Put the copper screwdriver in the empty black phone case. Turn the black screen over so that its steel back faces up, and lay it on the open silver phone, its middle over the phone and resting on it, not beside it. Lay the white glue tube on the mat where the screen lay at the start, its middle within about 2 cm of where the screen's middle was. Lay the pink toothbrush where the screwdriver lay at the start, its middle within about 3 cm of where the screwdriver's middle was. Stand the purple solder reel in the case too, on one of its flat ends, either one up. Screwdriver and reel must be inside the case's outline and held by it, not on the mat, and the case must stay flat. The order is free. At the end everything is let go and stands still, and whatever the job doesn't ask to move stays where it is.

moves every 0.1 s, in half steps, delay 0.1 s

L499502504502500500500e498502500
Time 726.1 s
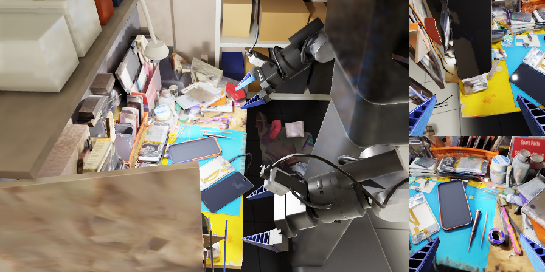C544 R528646447421561492491501600104e645581459 L523647336420558514518501598104e640583318

L496508513507498497500e491510498
L493518528515496493500e483520495
L490526543522496490500e474530493
L487534558528498484500e464538493
L485536570531496480500e453544491
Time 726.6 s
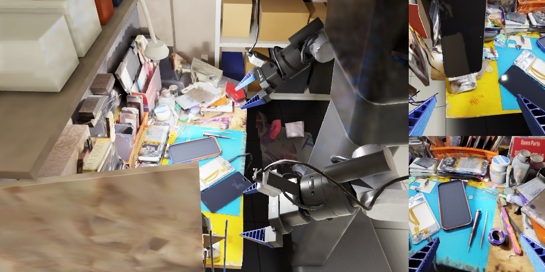C544 R528646447421561492491501600104e645581459 L521652344425562521515484598104e635589317

L485538582534496477500e446548492
L488538594536498475500e437550492
L491538600535496469500e427552494
L493534603532498465500e417550494
L498532604529500462500e409548495
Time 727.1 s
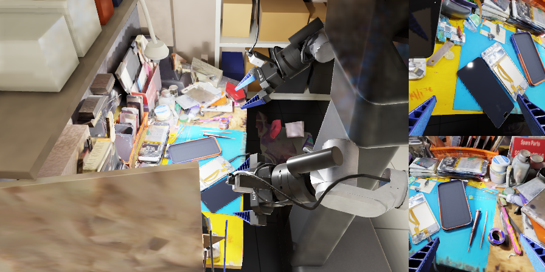C544 R528646447421561492491501600104e645581459 L519662368441571539501452588104e618600316

L503530599523500459500e402542499
L508526592516500458500e398536501
L512522583510500457500e395528504
L515520568502500459500e392520509
L514518552494498460500e392512511
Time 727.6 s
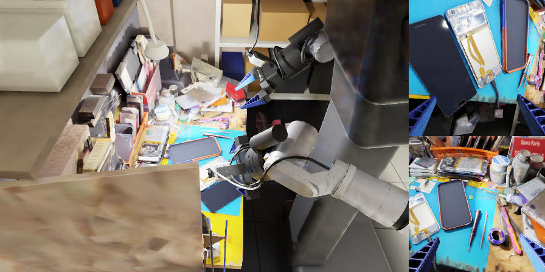C544 R528646447421561492491501600104e645581459 L522669390470582549477444580104e593609316

L513516534487496462500e392504513
L507512517479494467500e395496516
L502508502476492472500e401490517
L498504488473490477500e408484518
L490500478468488482500e412478519
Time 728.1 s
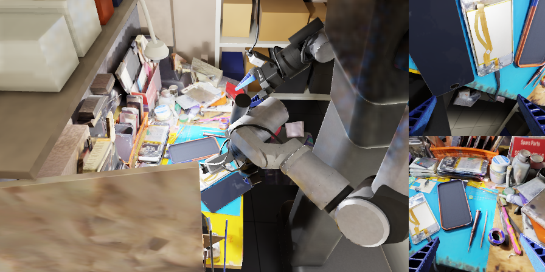C544 R528646447421561492491501600104e645581459 L525672394494595532456469584104e568608320

L484494470469488486500e419474522
L479490467469488490500e430474520
L477490466470488494500e440474518
L478488470475488497500e450476516
L481486477480490500500e461480512
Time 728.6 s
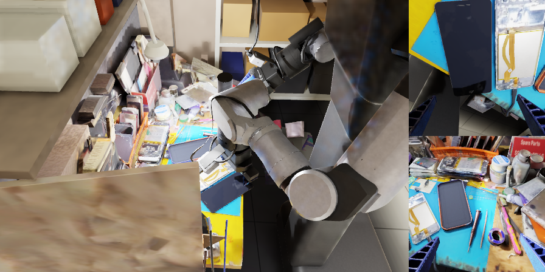C544 R528646447421561492491501600104e645581459 L521669386501600506444495582104e552602324

L486488480486492501500e473484509
L491494487492496500500e485490505
L497498493e494496503
hold
hold
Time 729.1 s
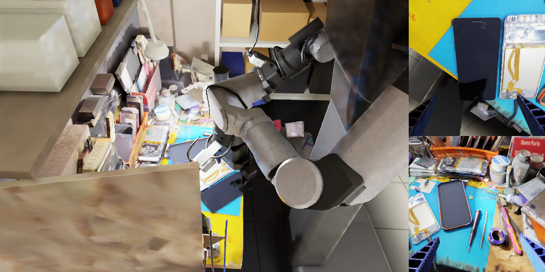C544 R528646447421561492491501600104e645581459 L520668383501600499441501581104e547600326

hold
hold
L490528500500500500473
L479554498500500500473
L484572493498500500460
L491578496498500500467e493496507
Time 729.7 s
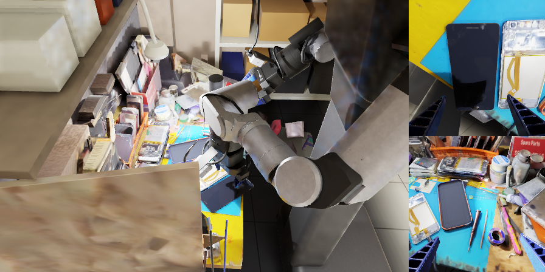C544 R528646447421561492491501600104e645581459 L516676383500600499441500581068e547600327

L501558496500500498474e491494504
L498534492498500500489
L497520496
L500518500
L505510495
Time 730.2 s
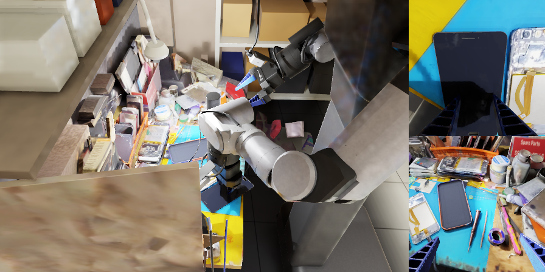C544 R528646447421561492491501600104e645581459 L516686383500600499441501581042e547600328

L510506488
L513506485
L515506483e498496480
L511506486e495494487
L508506488
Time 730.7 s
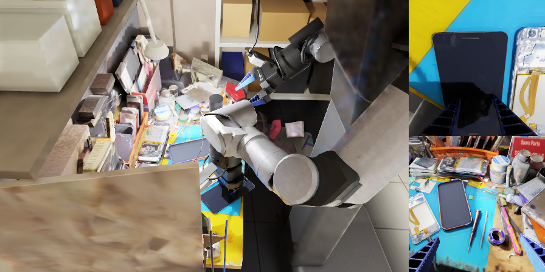C544 R528646447421561492491501600104e645581459 L517686381500600500441499581041e547600326

L506498491498500498518
L504492491498500498518
L503492495500500498538
L500496500500500500528
L498498498500500500516
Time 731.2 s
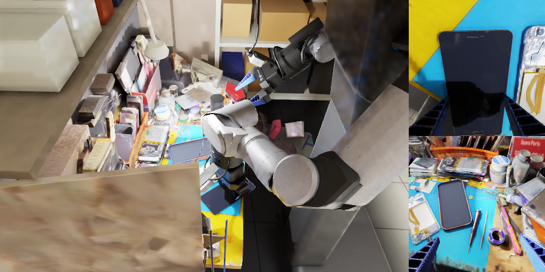C544 R528646447421561492491501600104e645581459 L518685380501600499441501581083e547599325

hold
hold
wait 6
L507502507
L516504511
L516510511
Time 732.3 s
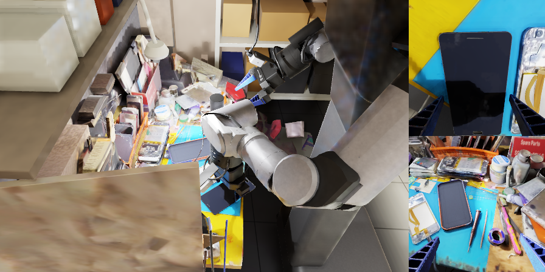C544 R528646447421561492491501600104e645581459 L519685381500600499441501581085e547600325

L513518506
L506514501500500500478
L506508499498500500478
L504504499500500500486
L504504499500500500487
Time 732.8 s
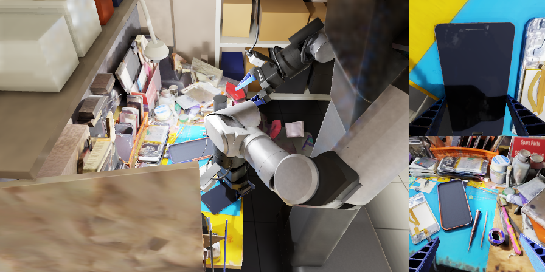C544 R528646447421561492491501600104e645581459 L519686382500600499441501581076e548600326

L504504499500500498487
L504504499
L504472499
L504440499
L497430505
L495436505
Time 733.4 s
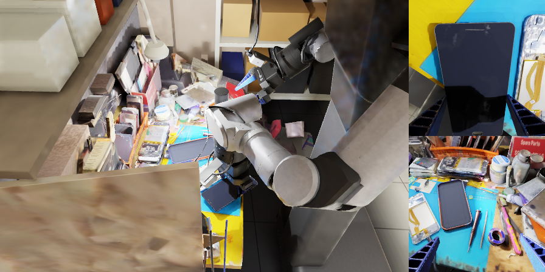C544 R528646447421561492491501600104e645581459 L521678381501600499441502581076e546599324

L496464503e482484489
L496488503e486488492
hold
hold
hold
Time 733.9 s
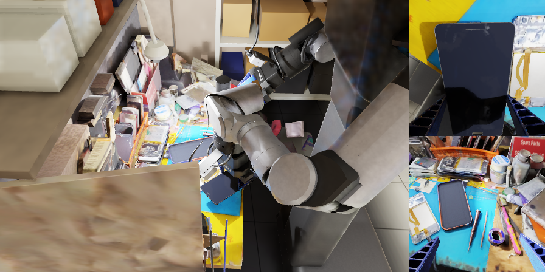C544 R528646447421561492491501600104e643582462 L520673381501600499441501581076e546597319

hold
R496498489489498494500 L499488504511500506490
R492496479477496486500 L499478506524500510490
R484488470466492480500 L501464506538498515490
R480486461457490476500 L502456510547498520490
R476484462455488476500 L503452514551500521490
R479486463454490474500 L503452516550500519490
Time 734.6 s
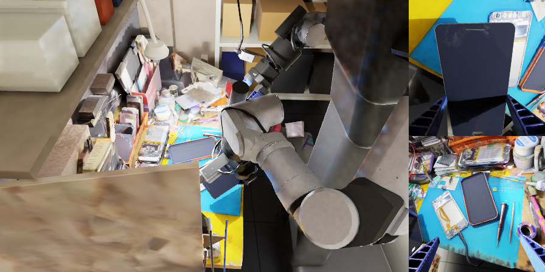C544 R525644437435567464488538592104e632584480 L519665385486593533443465575076e556596303

R479490465456490472500 L501454516550498519490
R479490463456490474500 L501456516549498519490
R479492465456490474500 L501460518549498519490
R481494465454492472500 L500460522550496519490
R481494465454492470500 L498466521549496519490
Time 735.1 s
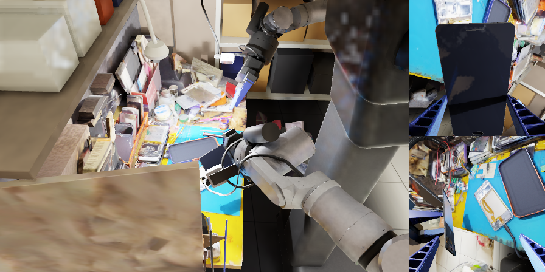C544 R521641426456558431496575566104e611585494 L519652392471564571454426548076e569591288

R481494463454490470500 L498470523546498518490
R480492459454490472500 L502480532537498513490
R486498478473496485500 L493488507525498512490
R487498476472496483500 L500482508532502516490e392456521
R487490466461492475500 L501472516543504520490
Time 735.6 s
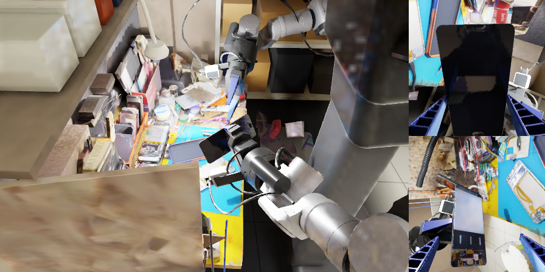C544 R518639418472537411510593536104e596593491 L517643398462530587465408516076e558583286

R482490459454492472500 L509474527544502518490
R484496470465494478500 L499482518531500514490
R490498480477496484500 L498490513522500510490
R494498491489498494500 L499498504509500506490
R499502496 L502504502
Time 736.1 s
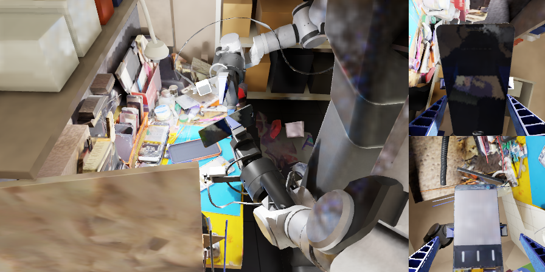C544 R514637411481516403524596511104e584600483 L517638403461501592476403491076e552587294

L502504500
hold
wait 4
R494502471500500500490
R491502443500502500490
R490502439500500500488
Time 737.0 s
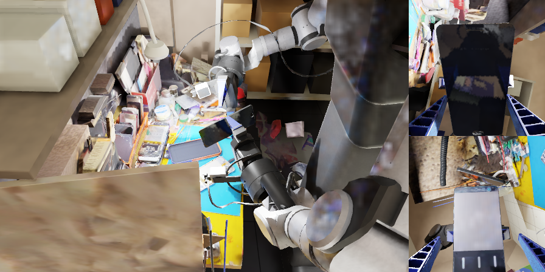C544 R513637404481515403525596510094e583601481 L518638403461501592476403491076e552588294

R493504452500500500493
R493504475500500500471
R498500492500500500474
R498500500502502500485
R498498500500502500488
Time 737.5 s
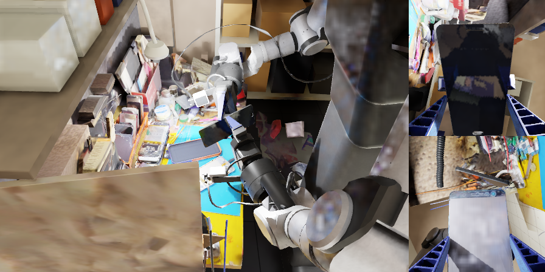C544 R513638400481516403525596511076e583603478 L517638403461501592476403491076e552588294

R498498500500500500488
R498498502500500500488
hold
hold
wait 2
L500502500500500500516
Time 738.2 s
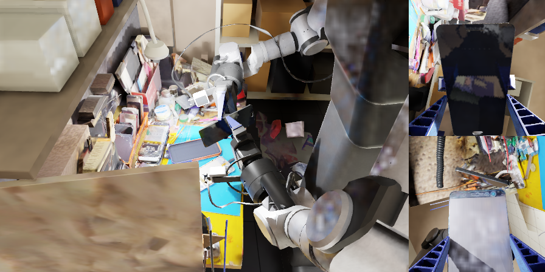C544 R513638400481516403525596511076e583603478 L518638403461501592476403491076e552588294

L500502500500500500516
L500500498500500498513
hold
hold
hold
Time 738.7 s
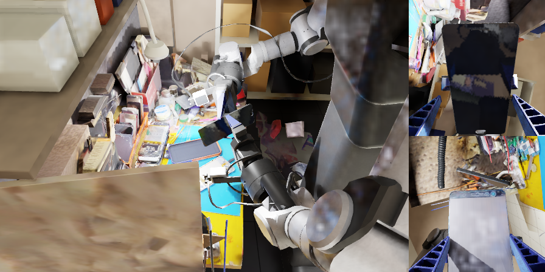C544 R512638400481515403525596510076e583602478 L518638403461502592476403492091e553587293

hold
R498512498510496508490 L511498473502500500507
R495522497519494515490 L522498445500500500507
R491528494529490523490 L526508426487498507509
R490536492536486530490 L524508424476498511506
R488536492539486531490 L515510432462498515500
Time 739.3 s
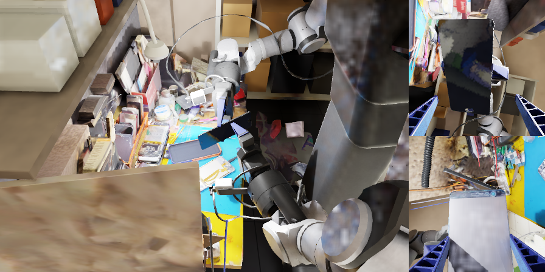C544 R510646399483535408506593535076e580601480 L522640387460511591482402504102e557579284

R488536492539486531490 L509508441453496521500
R488536490539486531490 L504504446454496523500
R488536490539484531490 L504504448455496521500
R490536490541484531490 L502504447453496521500
R488536490541486531490 L503502453459496518500
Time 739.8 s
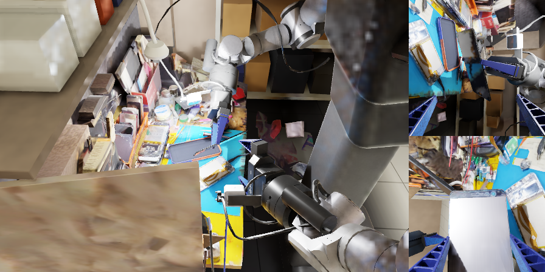C544 R507656399481560423478574563076e576599482 L522643373452538579500410543102e566567273

R496516489522490518490 L505498471476498511500e558490483
R496518491520490519490 L504500467472498514500e546486487
R489534496534488528490 L498506449457496521500
R489536488539486531490 L502510438446496525500
R491534483536486530490 L507514429438496526500e480460494
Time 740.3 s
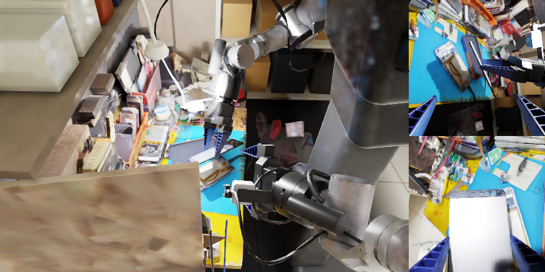C544 R504664398471575441457545578076e573600479 L521643363443550566510425565102e575562269

R493536485538486529490 L510518423432496525500e483472497
R493538485538484529490 L511518422432496525500
R493538485536486528490 L513514428437496524500
R494542491536488526490 L509510443449496520500
R503552493519494513490 L507508450455496519500
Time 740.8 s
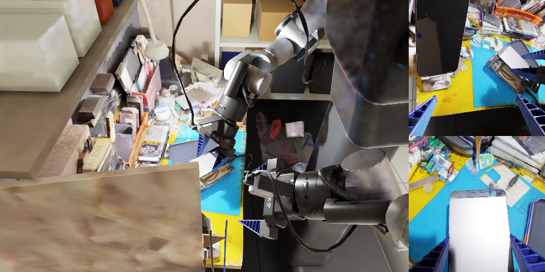C544 R500675396454582465440501580076e573605470 L522646343427562529519478596102e569562271

R507562495 L507510450457496521500e436536529
R503552504 L502506467467498517500
R504534499 L502504479476502511500
R502516500500500500514 L500502490489502504500
R502506500500498500513
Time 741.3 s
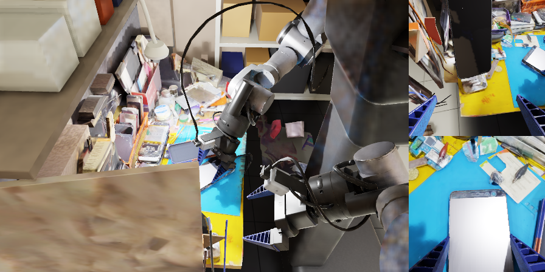C544 R501683396454582466440500580078e574606466 L523647336420559514518501598102e560567275

R502502498500498500510
hold
hold
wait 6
R500470500500504498500
R500442500500506498500
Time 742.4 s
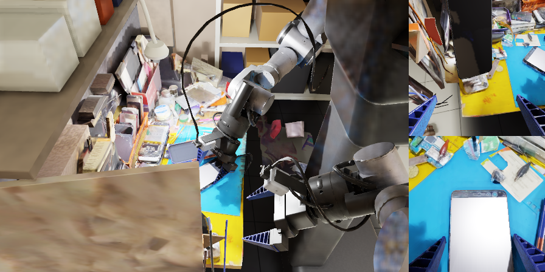C544 R501680396455583466440500580087e576607465 L523647336420559514518501598102e559567276

R504428520501526496485
R515432544502544491485
R531458574500550490477
R540486602502552489484
R550504623504552487478
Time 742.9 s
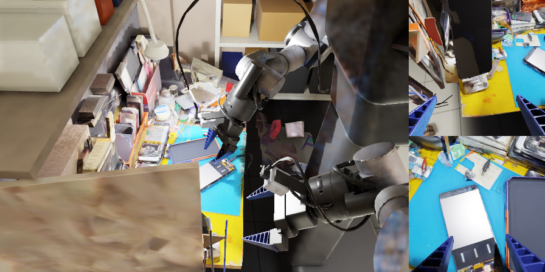C544 R508670413453587487476502597057e585607466 L523647336420559514518501598102e559567276

R549502617502552487485
R547502617504550487479
R544502612504548489485
R533500585503538493486
R524500561501526494493
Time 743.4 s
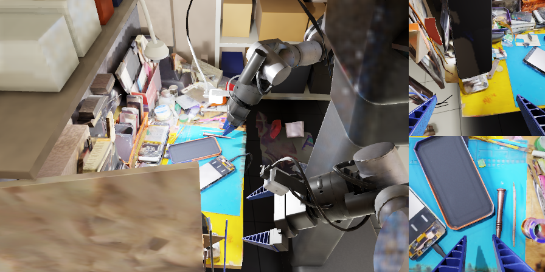C544 R517671437459591505513500599031e597607469 L523647336420559514518501598102e559567276

R512498530502512498500
R505498513
hold
hold
hold
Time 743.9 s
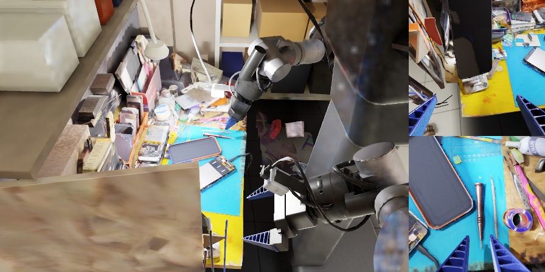C544 R519671440460591508518500598028e599606469 L523647336420559514518501598102e559567276

R489526504
R479552508
R477558508
R479552508
R480540504
R486532503
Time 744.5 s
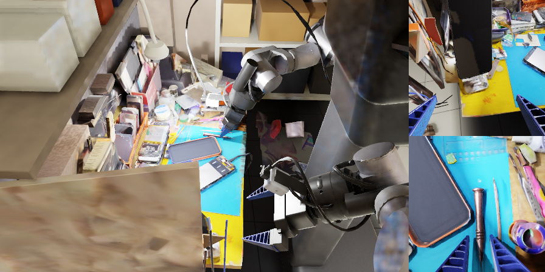C544 R514683442460591508518499598028e596607468 L523647336420559514518501598102e559567276

R492516502498498498472
R496506503500498498472
R494498503500500502485
R498500500500500502489
R500500500500500500489
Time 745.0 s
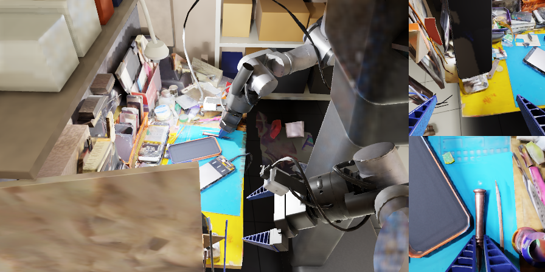C544 R513685442461592507518500598012e595607467 L523647336420559514518501598102e559567276

R498500500500500500489
R498470500
R500440500
R496430501
R498440500
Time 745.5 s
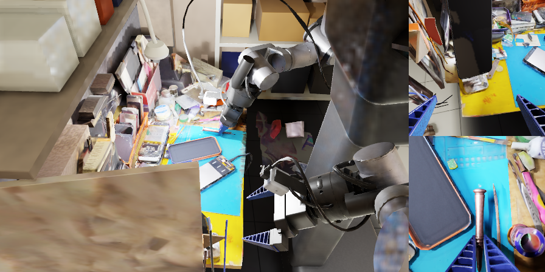C544 R513676442461592507518500598012e595607468 L523647336420559514518501598102e559567276

R498466500
R496488501
hold
hold
R477500488500488500490
R457500476500474500490
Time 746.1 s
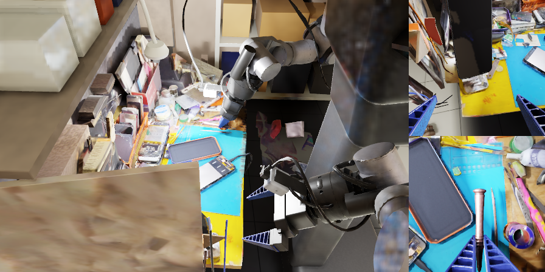C544 R510672440460592504512500599012e589606469 L523647336420559514518501598102e559567276

R427502459500460502490
R413504450502450500490
R413508450502450502490
R420516456500454502490
R457542478500474500490
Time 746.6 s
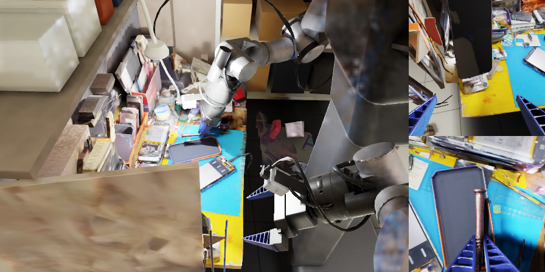C544 R492674428461591489473500596012e575605469 L523647336420559514518501598102e559567276

R481558498502494500490
R504554499
R502534498
R500516500500500500514
R500508500500500500512
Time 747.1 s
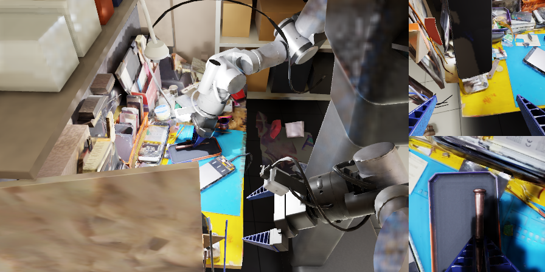C544 R490683428462592488470500596013e571605467 L523647336420559514518501598102e559567276

R500502498500500500509
hold
hold
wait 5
R500474500
R500448500
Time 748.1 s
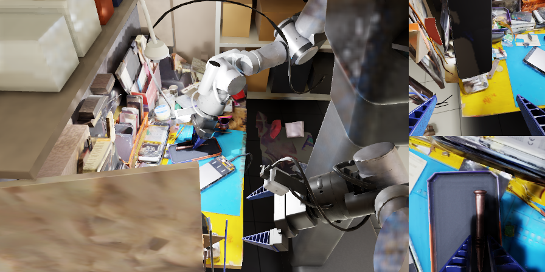C544 R490682428462592489470500595022e572605467 L523647336420559514518501598102e559567276

R511422512499512504509
R525412526497522507509
R559448550498522509512
R579484570500520508507
R599504579501520504511
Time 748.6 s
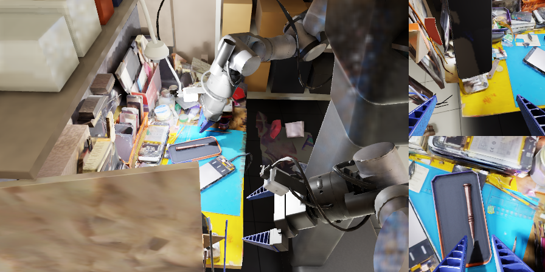C544 R501669437457590494485499599036e585604473 L523647336420559514518501598102e559567276

R592498576499520506508
R589500572497520505510
R587500571499520504507
R564500555501516504506
R546500536500510502500
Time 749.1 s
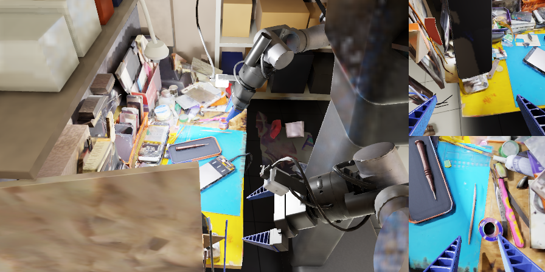C544 R522670454453588502502499600049e609598480 L523647336420559514518501598102e559567276

R520496519
R505498507
R496496501
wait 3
R482524501
R468552502
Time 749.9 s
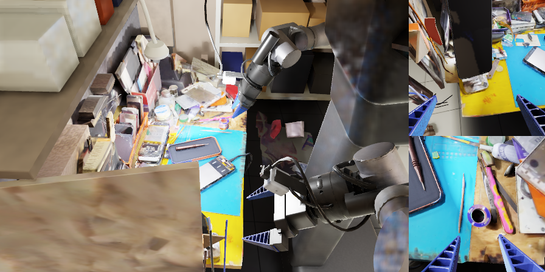C544 R523670457452588502504500600051e614597480 L523647336420559514518501598102e559567276

R470556502
R478546500
R482536499
R485532499
R494518499500500500476
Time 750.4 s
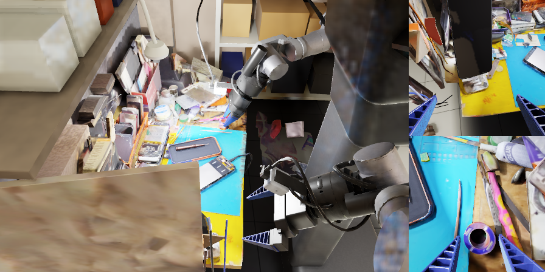C544 R517681457452588503504500600051e608600478 L523647336420559514518501598102e559567276

R500508500500500500476
R502504500500500500486
R502504500500500498489
R504504499500500498489
R504504499500500498489
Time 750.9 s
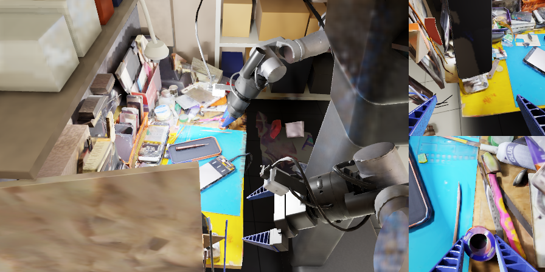C544 R516682457452587502504500600039e608600478 L523647336420559514518501598102e559567276

R510472498
R516442499
R506430501
R504438499
R502464500
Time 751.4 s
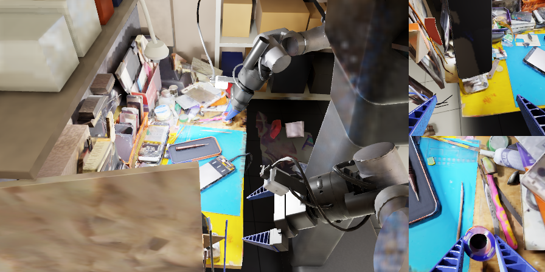C544 R519671457453588502504500600039e610599480 L523647336420559514518501598102e559567276

R498484500
R498496502
R498496500
R498496500
R498496500
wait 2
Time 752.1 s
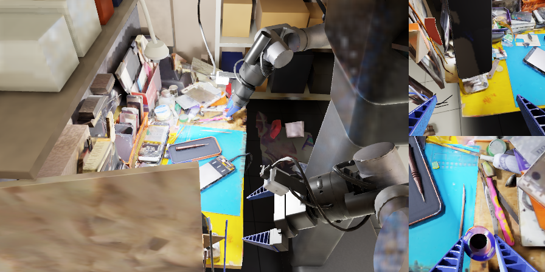C544 R519669457452588502504500600039e608600478 L523647336420559514518501598102e559567276

hold
R486500478
R471500455
R452500420
R441502404
R434500391
R436502392
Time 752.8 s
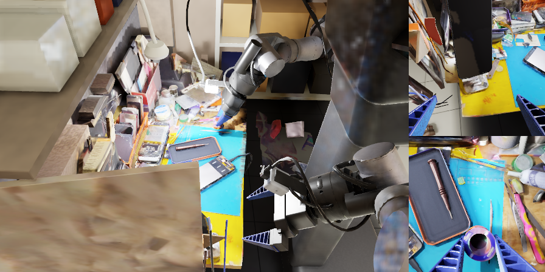C544 R507669439452588503505499600039e596606468 L523647336420559514518501598102e559567276

R443514403
R449528416e427506459
R472544452e451498491
R491550483
R504546501
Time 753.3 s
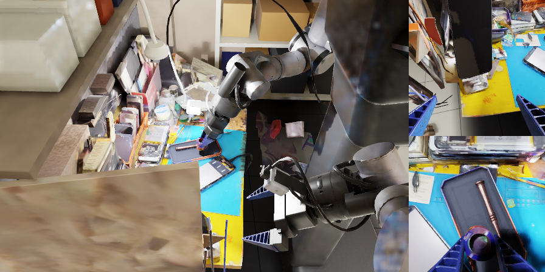C544 R497677423452588502505500600039e582610458 L523647336420559514518501598102e559567276

R504532499
R504516497500498500514e490496514
R504506497500498500513e490496514
R498500498500498502510
R499500494
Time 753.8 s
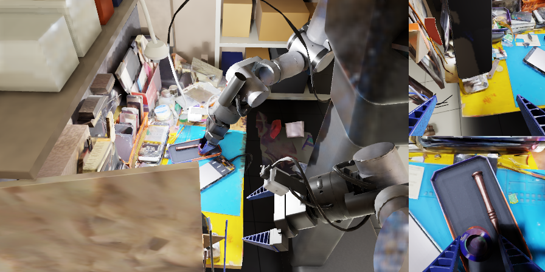C544 R497680423452588502504500600050e581609460 L523647336420559514518501598102e559567276

hold
R502502498
hold
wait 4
R500468500500498498500
R500434500
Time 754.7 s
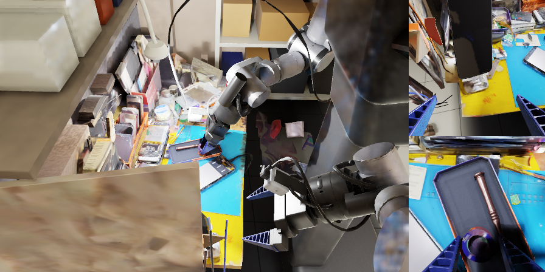C544 R498679423453588502503500600050e582608463 L523647336420559514518501598102e559567276

R504432544500488498491
R517454586501480496491
R525482632505480495487
R529496631501480496491
R531504639501482496488
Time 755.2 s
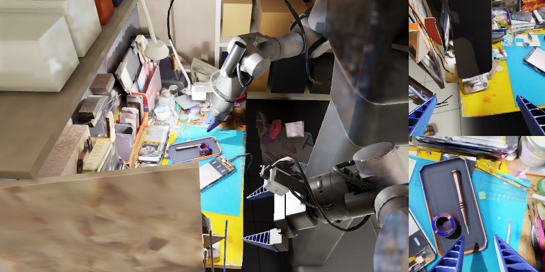C544 R503670444457590495487500599035e586601479 L523647336420559514518501598102e559567276

R530504635501482494492
R521502606501488496492
R513502579504492497500
R508502533
R501500516
